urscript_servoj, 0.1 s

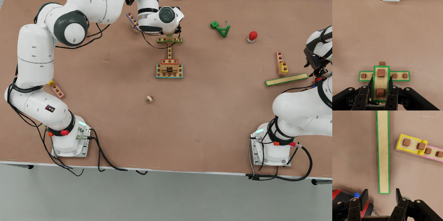R joints -22 4 -10 -150 1 154 -138, 368 -762 79, 0 0 -100, 97 25 0, 59. L joints -24 42 -25 -94 62 140 -89, 576 25 104, 48 -1 -88, 3 -100 3, 32. Camera -307 -3 1138, 36 2 -93, 5 -100 -1
servoj([-0.3858, 0.0767, -0.1807, -2.6120, 0.0159, 2.6895, -2.4015]) # right
rq_move(85) # right
servoj([-0.4210, 0.7270, -0.4448, -1.6429, 1.0807, 2.4486, -1.5504]) # left
rq_move(163) # left

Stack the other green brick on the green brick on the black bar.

servoj([-0.4397, 0.7435, -0.4378, -1.6119, 1.0852, 2.4216, -1.5541]) # left
rq_move(255) # left
